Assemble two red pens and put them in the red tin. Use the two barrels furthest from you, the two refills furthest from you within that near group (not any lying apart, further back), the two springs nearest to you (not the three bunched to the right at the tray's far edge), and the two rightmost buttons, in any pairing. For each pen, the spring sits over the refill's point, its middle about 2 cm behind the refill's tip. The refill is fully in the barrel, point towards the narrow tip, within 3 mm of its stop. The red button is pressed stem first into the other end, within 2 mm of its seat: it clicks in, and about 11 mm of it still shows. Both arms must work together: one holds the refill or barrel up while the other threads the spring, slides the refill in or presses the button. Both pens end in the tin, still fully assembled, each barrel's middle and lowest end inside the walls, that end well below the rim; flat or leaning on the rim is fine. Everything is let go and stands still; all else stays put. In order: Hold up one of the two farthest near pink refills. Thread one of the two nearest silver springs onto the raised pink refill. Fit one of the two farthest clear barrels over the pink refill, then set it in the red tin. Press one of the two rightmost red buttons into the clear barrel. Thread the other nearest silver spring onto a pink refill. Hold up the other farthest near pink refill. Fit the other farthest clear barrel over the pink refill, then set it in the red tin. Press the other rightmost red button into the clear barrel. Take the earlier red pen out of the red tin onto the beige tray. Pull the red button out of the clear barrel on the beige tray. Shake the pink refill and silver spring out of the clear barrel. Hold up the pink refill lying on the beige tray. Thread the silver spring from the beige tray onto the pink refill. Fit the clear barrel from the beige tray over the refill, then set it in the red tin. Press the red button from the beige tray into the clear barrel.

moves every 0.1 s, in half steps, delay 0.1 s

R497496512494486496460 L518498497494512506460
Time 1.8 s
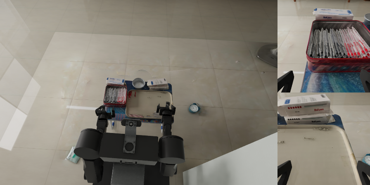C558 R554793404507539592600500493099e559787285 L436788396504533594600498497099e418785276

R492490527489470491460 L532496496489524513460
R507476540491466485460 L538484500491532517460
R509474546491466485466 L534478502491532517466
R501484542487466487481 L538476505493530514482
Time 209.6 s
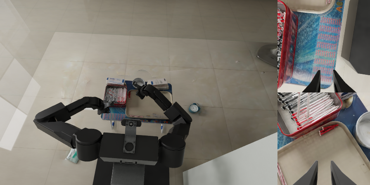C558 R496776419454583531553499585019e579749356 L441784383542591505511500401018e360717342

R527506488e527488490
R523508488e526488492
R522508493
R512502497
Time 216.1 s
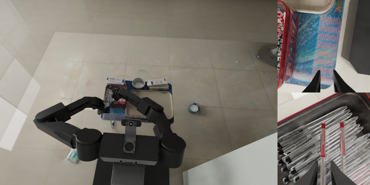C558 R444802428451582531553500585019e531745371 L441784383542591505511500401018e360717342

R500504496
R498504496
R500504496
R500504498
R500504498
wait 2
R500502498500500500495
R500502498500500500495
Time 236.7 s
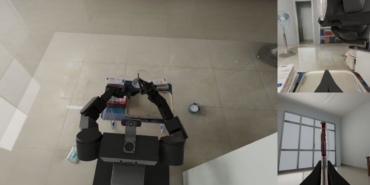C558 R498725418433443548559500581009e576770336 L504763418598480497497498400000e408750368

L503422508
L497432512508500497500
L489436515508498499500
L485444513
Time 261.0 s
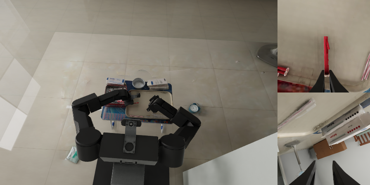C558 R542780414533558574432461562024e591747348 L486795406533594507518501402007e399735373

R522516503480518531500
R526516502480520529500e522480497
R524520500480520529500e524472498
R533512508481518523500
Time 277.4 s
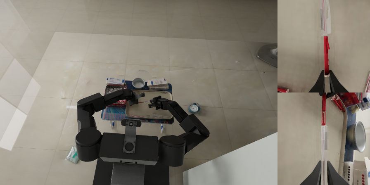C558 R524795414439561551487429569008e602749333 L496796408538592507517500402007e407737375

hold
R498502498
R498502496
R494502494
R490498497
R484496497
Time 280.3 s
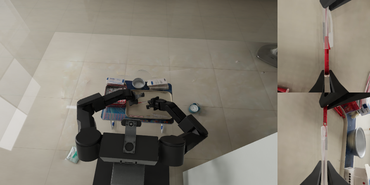C558 R519795412438560551488428569008e601751334 L496796408539592507517500401007e406737375

R504502502
R504502500
R516502503
R524502504
R530504506
R518500505
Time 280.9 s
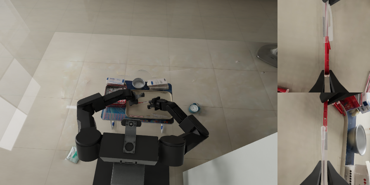C558 R523796413438560551488429569008e602750333 L496796408539592507517500401007e406737375

R512498505
R508494505
R512494507
R515492509
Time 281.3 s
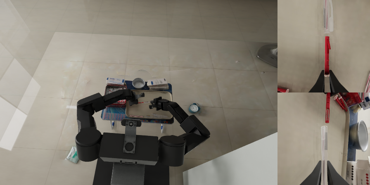C558 R526797413438561550488429570008e603749332 L496796408539592507517500401007e406737375

R513490509
R507488510
R503488510
R499486508
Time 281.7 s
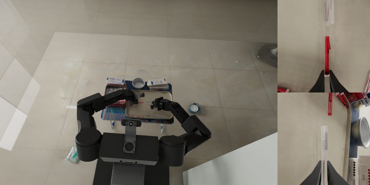C558 R528797413439561550488430570008e604748332 L496796408539592507517500401007e406737375

R499486508
R497486508
R495486508
R494490504
R494490504
R494492504
R496492504
R496492504
R496494502
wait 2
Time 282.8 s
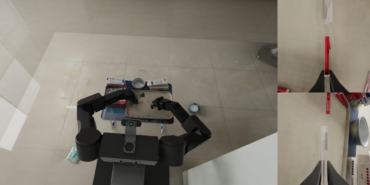C558 R528797413439561551487429570008e604747333 L496796408539592507517500401007e406737375

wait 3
R506494502503498484507
R514490503506500468500
R514478505510498465500
R514484499508496465500
R522490499506498464500
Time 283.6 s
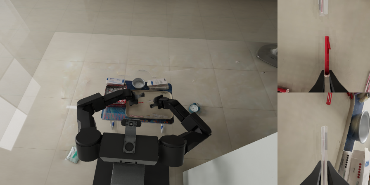C558 R531794415455571554471431566008e604744336 L496796408539592507517500401007e406737375

R526486500508498463500
R522484503508498463500
R520488501508498463500
R516492503508498463500
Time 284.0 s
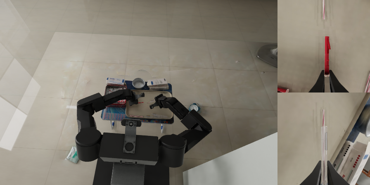C558 R539792416477578558452439563008e603741340 L496796408539592507517500401007e406737375

R508496501506496466500
R500502502506496466500
R500510500506496466500
R496514494501496480500
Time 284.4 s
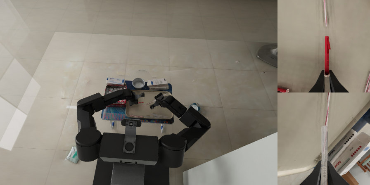C558 R542789418498577564438449559009e601739344 L496796408539592507517500401007e406737375

R500518494499498484500
R508520495499500478500
R504522496500498474500
R498520496499498484500
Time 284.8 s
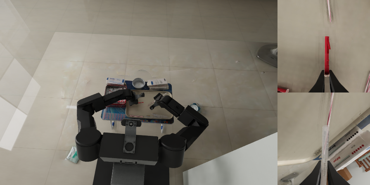C558 R543789419508574567431456557009e599739347 L496796408539592507517500401007e406737375

R499522492494500494500
R501522492494500498500
R502520494
R501518492
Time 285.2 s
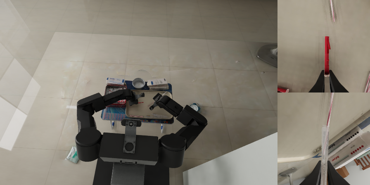C558 R543790419509574566429458557008e598739348 L496796408539592507517500401007e406737375

R504516494
R502514496
R500510498
R496506498
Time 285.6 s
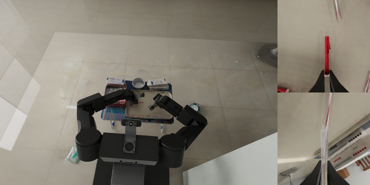C558 R544791419510575565429459558008e598739348 L496796408539592507517500401007e406737375

R496502498
hold
hold
hold
R494492498504502496500
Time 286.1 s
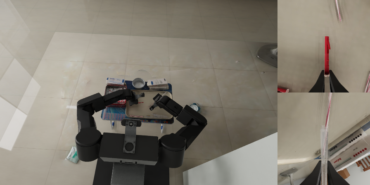C558 R543791419510575565429459558008e597740348 L496796408539592507517500401007e406737375

R490482497508504493500
R477482491508502495500
R475482488508500493500
R473482488508500495500
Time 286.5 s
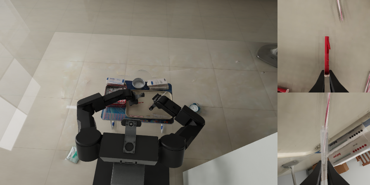C558 R543788418519570569428463558008e595742349 L496796408539592507517500401007e406737375

R471482488508498497500e488504507
R477486489506498498500e495496508
R490484497508498493500
R490482503
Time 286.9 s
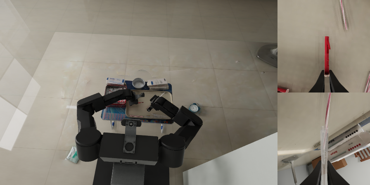C558 R540787416523567571427464558008e592745349 L496796408539592507517500401007e406737375

R490486501
R494490498
R494490498
R496490500
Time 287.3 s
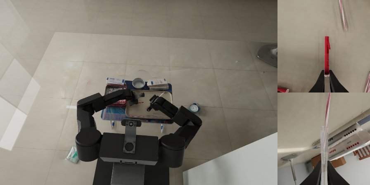C558 R540787416523566572426464557008e592745350 L496796408539592507517500401007e406737375

R494490500
R498492500
R498496500
hold
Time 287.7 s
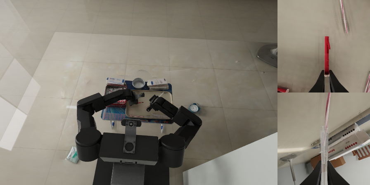C558 R539786416521566572426463556008e592745350 L496796408539592507517500401007e406737375

hold
hold
R506508506495502508500
R509514507491502515500
R519508511497504508500
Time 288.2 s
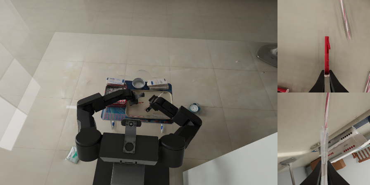C558 R535788415514570570428459556008e592744350 L496796408539592507517500401007e406737375

R535508514496508504500
R533514512492506507500e522470501
R531510512494506504500e518470503
R539506513496506500500
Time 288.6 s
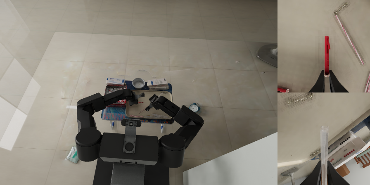C558 R537789417510573567431456558008e594742350 L496796408539592507517500401007e406737375

R529514508494506506500
R529512508494506504500
R530512506494506504500
R529508508494506504500
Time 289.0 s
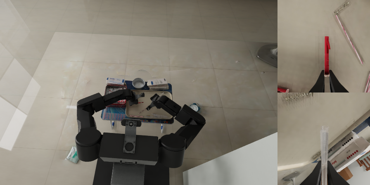C558 R537791417505576564435454560008e596740350 L496796408539592507517500401007e406737375

R531506508496506502500
R527502510498506500500
R527500508500506496500
R525500508500506496500
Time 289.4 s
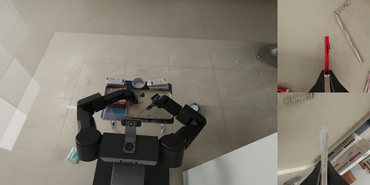C558 R538791417504578563436453561008e597739349 L496796408539592507517500401007e406737375

R522502507
R520502507
R518500505
R510500503
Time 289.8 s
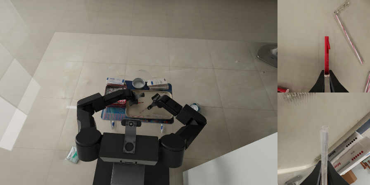C558 R540792418505578563437454563008e597739349 L496796408539592507517500401007e406737375

R506500502
hold
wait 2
R508504497490512505500 L497502518
R512508497481522509500 L492504537500500498500
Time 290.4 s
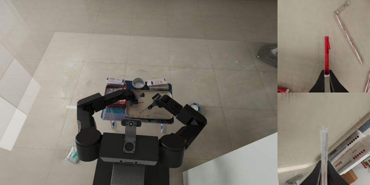C558 R542792417508580559439457566008e597739349 L495796408539592507516500401007e407737375

R508510503481528513500 L490506555502496498500
R492518499477526516500 L492502559
R487528491475526518500 L496504554502498498500
R495528492475528516500e481510511 L496508556502498496500
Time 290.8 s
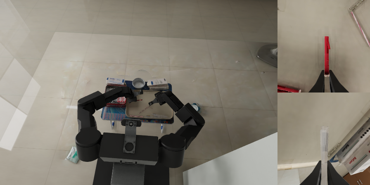C558 R546791418512588546458463583008e595741349 L494798417541591507517500401007e409735377

R499528492475528516500e489498513 L495520544
R510522497477526510500 L494530532
R504512504479526511500 L499534514
R496510506479526513500 L500538504
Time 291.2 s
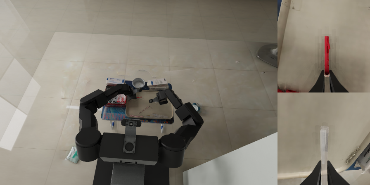C558 R549796415511596526479476595008e593741351 L493802424543590509518501402007e412735378

R494510502477526514500e490476527 L502532498
R498512504479526511500e494468526 L501530492
R508512503478524505500 L503520492
R510518495475528510500 L503514492
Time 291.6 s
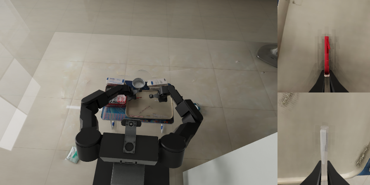C558 R549796416503600509500491600008e592737355 L492805425542590509519501402007e413735378

R508530495482520507500 L504510494
R502534502492510503500e493482516 L504510494
R490524499e493478518 L504510494
R498516498 L504508494
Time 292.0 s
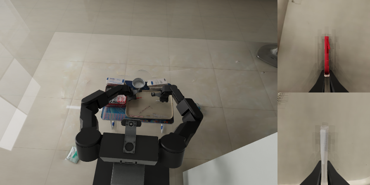C558 R550802415501600500510500600008e592735356 L492805425542590509519501402007e414736378

R496516500 L506506494
R496520500 L502506496
R492522497
R490524495e491500509
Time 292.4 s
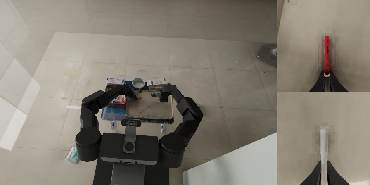C558 R552803416501600501511499599008e591734357 L493806424542590508518501402007e414736378

R488518495e491496509
R494516494
R490510503
R490508503
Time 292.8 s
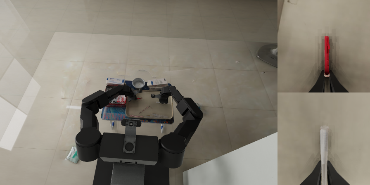C558 R551806415500600500511500599008e591734358 L493806424542590508518501402007e414736378

R488506501
R486506499
R486506499
R486506499
R486506499
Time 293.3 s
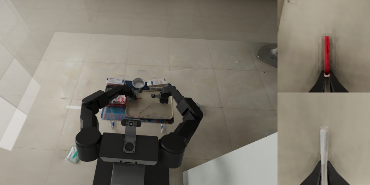C558 R552806415501600501511499599008e591734358 L493806424542590508518501402007e414736378

R486506499
R488506499
R492504497
R498504496
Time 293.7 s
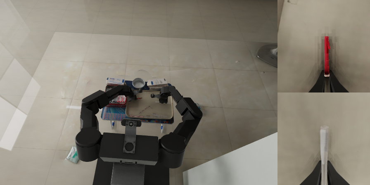C558 R550806416501600501510499599008e590734358 L493806424542590508518501402007e414736378

R498502498
hold
R498502498498500500514 L500502500500500500514
R498502498498500500514 L500502500500500500512
R500500500500500500509 L498502500500500500507
